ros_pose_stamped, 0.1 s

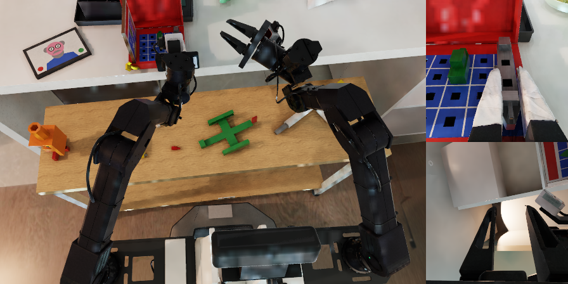R 515 -15 159, 52 82 25, -21 40 -89, 31. L 586 119 39, 99 3 -11, 3 -100 1, 16. Camera 6 55 705, 38 -3 -93, -6 -100 0
right_pose: {position: {x: 0.5153, y: -0.0145, z: 0.1586}, orientation: {x: -0.543, y: 0.286, z: -0.062, w: 0.787}}
right_gripper: {position: 0.0312}
left_pose: {position: {x: 0.5865, y: 0.1192, z: 0.0386}, orientation: {x: -0.745, y: -0.014, z: -0.667, w: 0.007}}
left_gripper: {position: 0.0159}

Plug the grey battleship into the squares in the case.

right_pose: {position: {x: 0.5153, y: -0.0145, z: 0.1589}, orientation: {x: -0.543, y: 0.285, z: -0.062, w: 0.787}}
right_gripper: {position: 0.0321}
left_pose: {position: {x: 0.5864, y: 0.1192, z: 0.0318}, orientation: {x: -0.747, y: -0.013, z: -0.665, w: 0.008}}
left_gripper: {position: 0.0000}
